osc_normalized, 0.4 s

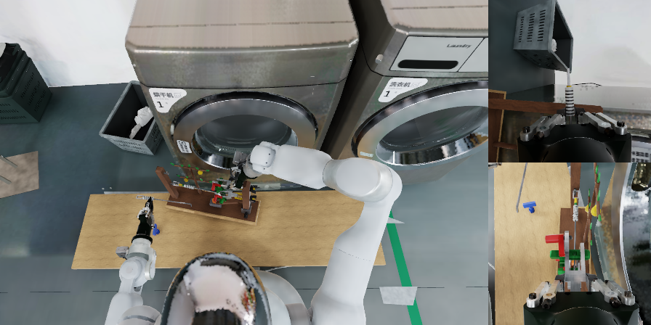R 510 31 427, 9 46 -88, 98 -19 -1, 30. L 461 345 408, 96 3 -28, 28 5 96, 12. Camera 41 -41 1491, 47 1 -88, -3 -100 -2

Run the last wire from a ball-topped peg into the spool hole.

[0.000, 0.000, 0.000, 0.000, 0.000, 0.000, 1.00, 0.142, -0.340, 0.288, -0.084, -0.352, -0.011, 1.00]
